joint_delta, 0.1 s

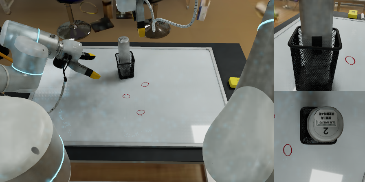R joints -147 43 19 82 -50 18 26, 857 0 267, 0 -2 -100, 98 21 0, 91. L joints 91 63 38 96 6 53 24, 823 183 92, 17 -83 -53, -98 -21 1, 123. Camera 59 30 833, 64 -2 -77, -3 -100 0

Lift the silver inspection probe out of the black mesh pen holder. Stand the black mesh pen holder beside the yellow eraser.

R521477521479475480514501 L499500501500500502500499
